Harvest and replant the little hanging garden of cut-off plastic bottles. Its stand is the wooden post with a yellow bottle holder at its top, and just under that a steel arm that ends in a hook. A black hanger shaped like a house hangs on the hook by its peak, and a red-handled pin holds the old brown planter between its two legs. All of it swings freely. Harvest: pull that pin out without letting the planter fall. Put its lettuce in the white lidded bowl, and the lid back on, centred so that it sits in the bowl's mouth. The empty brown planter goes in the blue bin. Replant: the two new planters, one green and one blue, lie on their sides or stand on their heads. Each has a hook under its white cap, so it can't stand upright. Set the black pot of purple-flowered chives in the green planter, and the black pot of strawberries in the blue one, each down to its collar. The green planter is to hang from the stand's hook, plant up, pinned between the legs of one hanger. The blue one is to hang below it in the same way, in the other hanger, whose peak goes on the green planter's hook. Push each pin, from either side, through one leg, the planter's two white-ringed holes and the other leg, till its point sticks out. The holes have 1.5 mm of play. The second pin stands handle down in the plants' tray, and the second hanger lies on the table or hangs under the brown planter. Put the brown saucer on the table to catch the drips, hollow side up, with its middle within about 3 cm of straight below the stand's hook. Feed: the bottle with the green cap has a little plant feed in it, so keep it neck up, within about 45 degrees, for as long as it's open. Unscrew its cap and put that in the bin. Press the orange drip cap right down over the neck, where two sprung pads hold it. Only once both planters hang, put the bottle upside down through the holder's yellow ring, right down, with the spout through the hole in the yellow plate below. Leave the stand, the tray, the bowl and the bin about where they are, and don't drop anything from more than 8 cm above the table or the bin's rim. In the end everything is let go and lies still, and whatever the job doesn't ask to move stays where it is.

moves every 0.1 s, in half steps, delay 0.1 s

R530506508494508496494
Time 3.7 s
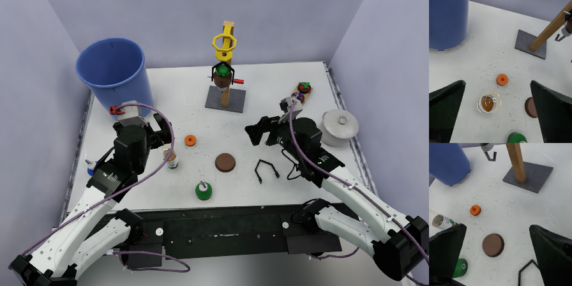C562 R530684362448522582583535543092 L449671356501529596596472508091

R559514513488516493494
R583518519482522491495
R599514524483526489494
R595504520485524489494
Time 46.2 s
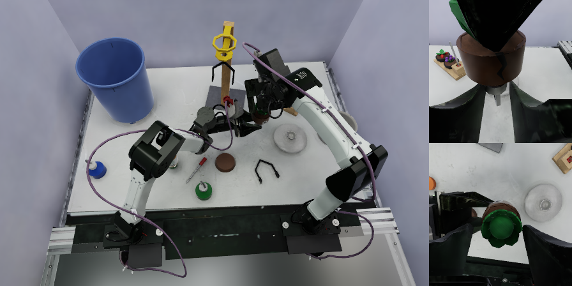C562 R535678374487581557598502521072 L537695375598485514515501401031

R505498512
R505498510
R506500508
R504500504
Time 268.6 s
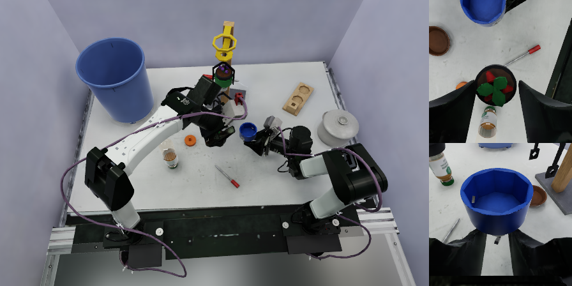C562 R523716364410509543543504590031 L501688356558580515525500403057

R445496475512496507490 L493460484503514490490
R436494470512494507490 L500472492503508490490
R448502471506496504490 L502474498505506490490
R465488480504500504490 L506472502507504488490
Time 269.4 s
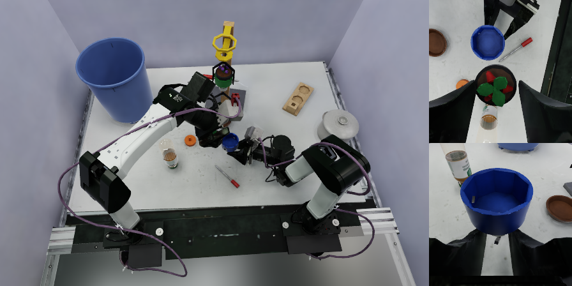C562 R508718356407506535535501594031 L499684353561579510518499402057

R486470493 L508492506
R488478495 L504500504
R490478493 L502504504
R488474493502500504490 L500506502
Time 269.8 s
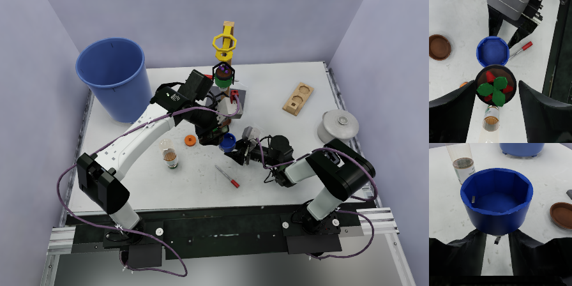C562 R506715355406506534534501594031 L499681353563577511517500401057

R490472495 L500506502
R494474498 L500506500
R496478500 L500506500
R500484500 L498506500
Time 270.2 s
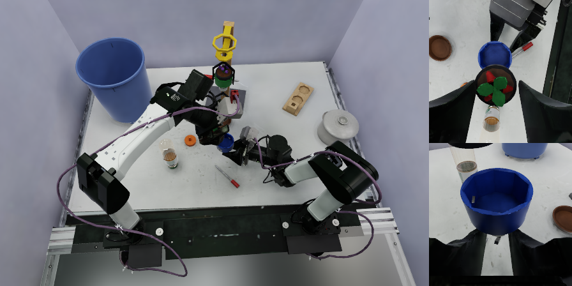C562 R504713354406506533534501594031 L500681354564576511517500401057

R500484502 L498506500
R500482502 L500506500
R500482502 L498506500
R500484502 L498506500
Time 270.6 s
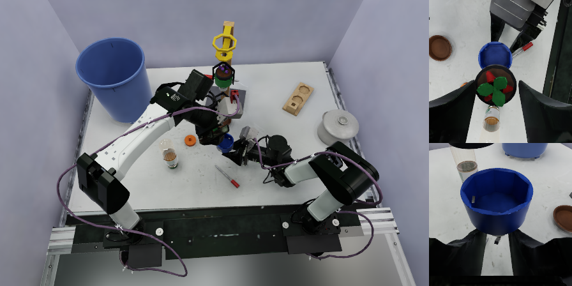C562 R504713354406506534534501594031 L500681354564576511517500401057

R500486502 L500506500
R500492500 L500506500
R500492500 L498506500
R500494500 L498506500
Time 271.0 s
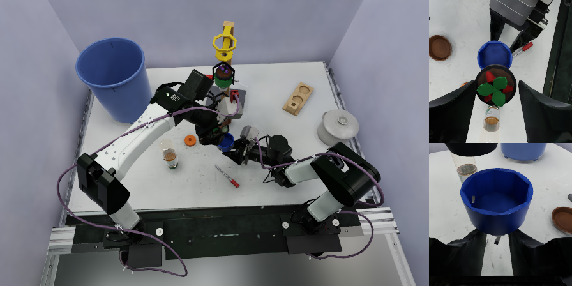C562 R504712354406505534535501594031 L500681354564576511517500401057

R500496500 L500506500
L500506500
L498504500
L500504500
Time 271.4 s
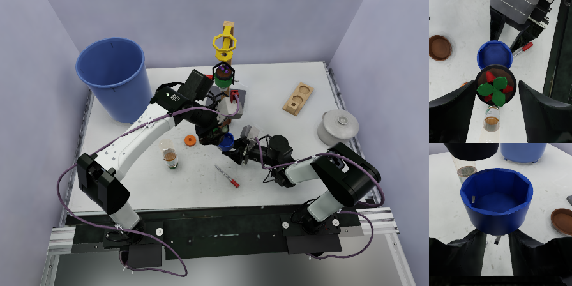C562 R504711354406504535535501594031 L500681354564576511517500401057

L500504500
R500504498 L500504500
R502504498 L500504500
R500504498
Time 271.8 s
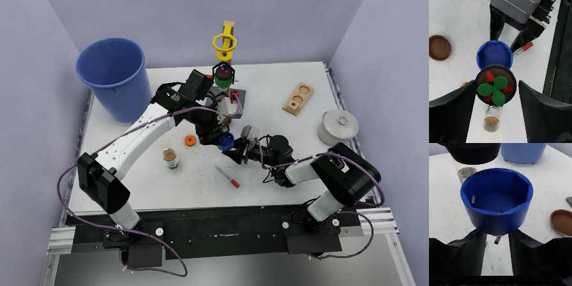C562 R504711354406503535535500594031 L500682354563577511517500401057

R500504498
R502504498
R502504498 L518500503
R502504498 L538502508502500502490
R500504498 L549500511
R500504498 L555494511
R502504498 L544486507506500496490
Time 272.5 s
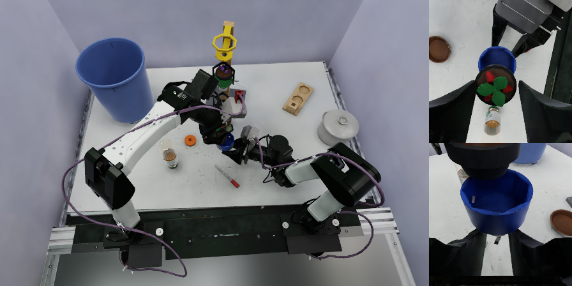C562 R504711354406503535535500594031 L503684355562578509517499401057

R502504500 L530482506508498494490
R502504500 L518490505508498496490
R500504498 L514498505506498496490
R500504498 L512508501504498496490
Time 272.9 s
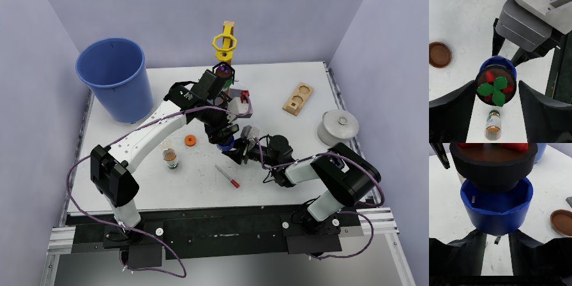C562 R504711354406503535535500594031 L506684356562578510517500401057

R500504498 L510516499
R502504498 L508518494
L508512496
L506508496
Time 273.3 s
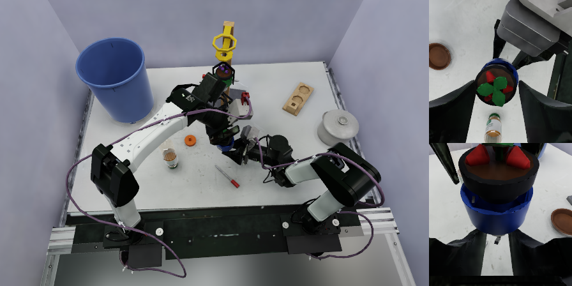C562 R504711354406504535535501594031 L507688356562578510517499401057

L504508496
L502506496
R498496500 L502498496506500498490
R498492502 L502494496506500498490
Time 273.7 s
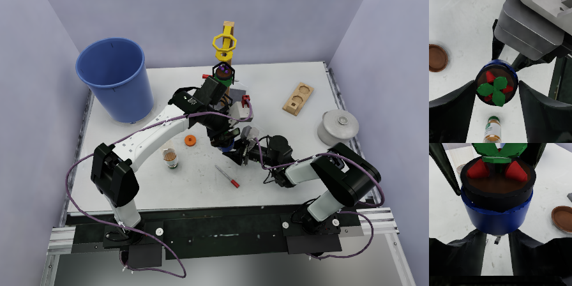C562 R504712354407505535535502594031 L508690356563577510517499401057

R496490502 L502490494506500498490
R498490502 L500490496506500498490
R496490502 L500490496
R498490502 L500490498
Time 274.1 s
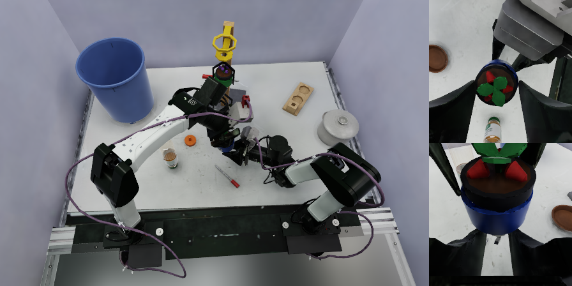C562 R504713354407506535535502594031 L508690356563577510517499401057

R498490502 L500492498
R498494502 L498494498
R498496500
hold
